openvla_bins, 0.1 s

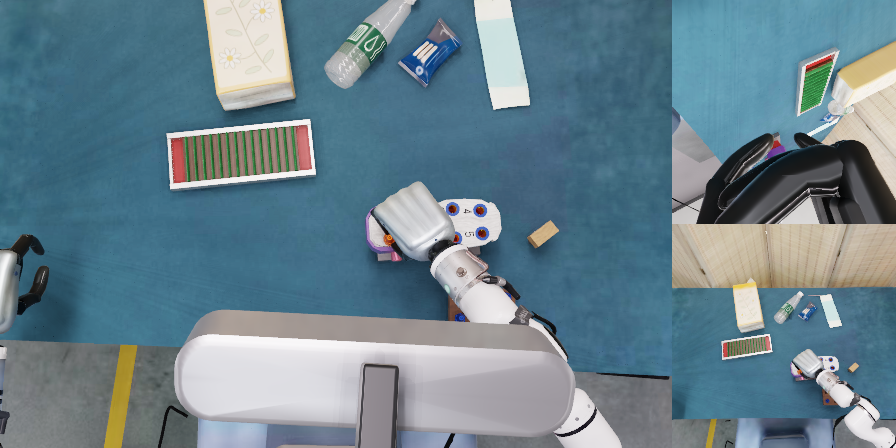R 85 22 1017, -40 41 82, -53 -83 15, 14, tips -20 104 108, -41 117 136, -43 79 92, -54 79 74, -68 84 61. L -414 52 938, 62 -27 74, -6 -95 -30, 17, tips 28 98 114, 53 115 133, 49 78 87, 63 78 74, 72 83 55. Camera 1117, 0 -19 -98

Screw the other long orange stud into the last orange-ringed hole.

128 128 128 127 129 141 28 128 128 128 128 128 128 128 128 128 128 128 128 128 128 128 128 128 128 128 128 128 46 128 128 128 128 128 128 128 128 128 128 128 128 128 128 128
